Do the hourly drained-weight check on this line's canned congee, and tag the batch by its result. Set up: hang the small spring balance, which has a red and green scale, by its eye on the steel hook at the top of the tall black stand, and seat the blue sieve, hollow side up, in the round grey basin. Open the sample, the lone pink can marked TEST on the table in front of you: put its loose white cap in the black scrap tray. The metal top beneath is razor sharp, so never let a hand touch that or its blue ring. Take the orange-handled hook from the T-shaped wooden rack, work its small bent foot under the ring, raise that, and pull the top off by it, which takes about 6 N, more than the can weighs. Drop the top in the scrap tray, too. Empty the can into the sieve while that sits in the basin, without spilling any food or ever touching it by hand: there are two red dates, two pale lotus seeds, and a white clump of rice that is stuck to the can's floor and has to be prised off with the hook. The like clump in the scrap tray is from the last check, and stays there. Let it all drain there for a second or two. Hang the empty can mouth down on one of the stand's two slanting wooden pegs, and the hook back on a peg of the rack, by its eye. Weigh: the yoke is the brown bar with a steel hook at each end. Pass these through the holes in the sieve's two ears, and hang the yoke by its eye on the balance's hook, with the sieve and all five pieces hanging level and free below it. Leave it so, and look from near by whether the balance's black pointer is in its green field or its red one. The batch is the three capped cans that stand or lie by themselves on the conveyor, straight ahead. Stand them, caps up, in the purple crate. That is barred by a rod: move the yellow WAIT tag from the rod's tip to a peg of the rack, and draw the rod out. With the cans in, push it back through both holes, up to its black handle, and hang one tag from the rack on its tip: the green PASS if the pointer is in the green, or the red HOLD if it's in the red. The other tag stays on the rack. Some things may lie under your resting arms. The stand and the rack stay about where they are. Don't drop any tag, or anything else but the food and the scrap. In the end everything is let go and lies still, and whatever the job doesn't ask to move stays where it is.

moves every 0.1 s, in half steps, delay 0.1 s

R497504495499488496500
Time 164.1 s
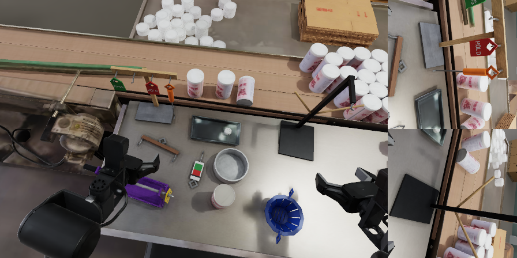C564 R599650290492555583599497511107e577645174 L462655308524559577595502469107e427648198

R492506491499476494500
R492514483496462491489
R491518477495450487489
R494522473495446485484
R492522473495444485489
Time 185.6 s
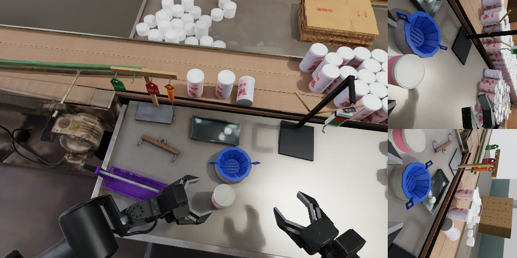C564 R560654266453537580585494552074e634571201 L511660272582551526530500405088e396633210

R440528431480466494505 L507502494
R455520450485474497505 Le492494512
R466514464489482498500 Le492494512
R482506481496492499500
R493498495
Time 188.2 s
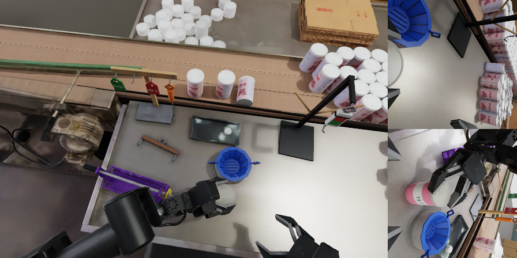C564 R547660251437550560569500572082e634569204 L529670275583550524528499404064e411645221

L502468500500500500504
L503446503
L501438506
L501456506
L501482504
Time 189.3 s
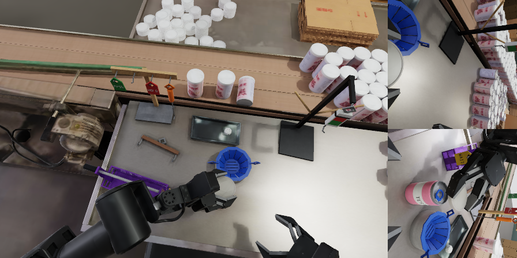C564 R547660251437550560569500572082e634569204 L527659281582550528533500405064e414646223

L460516617500472500500
L464526628500472500500
L471536631500476500500
L477540630502480500500
L480546627500482500500
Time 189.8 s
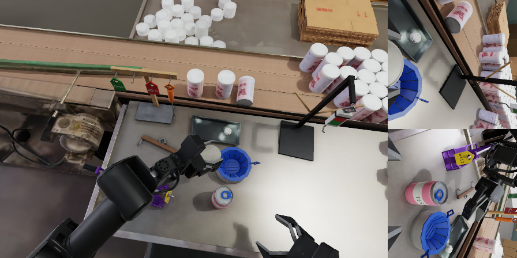C564 R547660251437550560569500572082e634569204 L518667313573550546554500416064e421648230

L482550627500482500500
L484548624500484502500
L484548618500484502500
L490548588500488500500
L496554556500494500500
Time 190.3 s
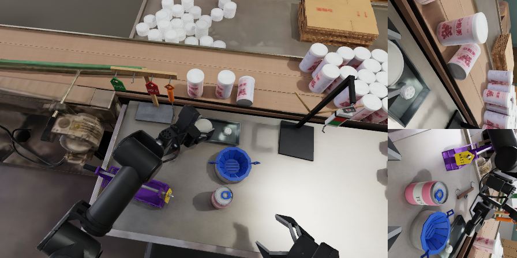C564 R547660251437550560569500572082e634569204 L514678341566550555564500423064e429649240

L499554525
L503550505
L503530497
L503512497
L503502497500500498514
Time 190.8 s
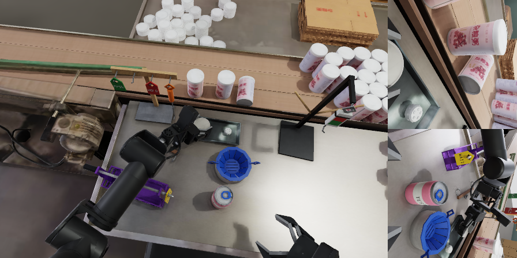C564 R547660251437550560569500572082e634569204 L513689346565551557566500425064e432648243

L503502497500500498512
L502502498500500500509e495498503
Le495498505
hold
hold
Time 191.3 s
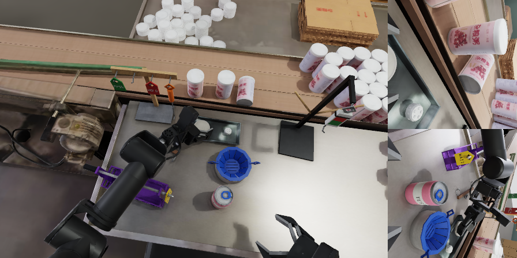C564 R547660251437550560569500572082e634569204 L513689346565550557566500425075e432648243

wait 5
L500472500
L500446500
L481424490498488500494
L460420478495478503494
L436416458489468504488
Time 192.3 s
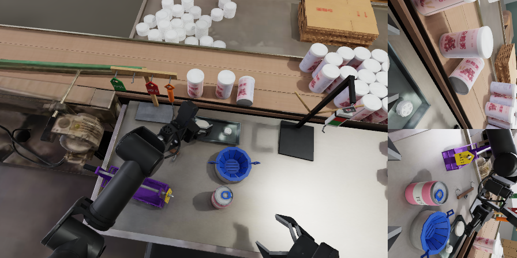C564 R547660251437550560569500572082e634569204 L511678344561553559570500428072e431648242

L418410450487456505488
L432420469490460502488
L449436492492470502488e544506507
L454444504490472502488e549500526
L451438508493472504488
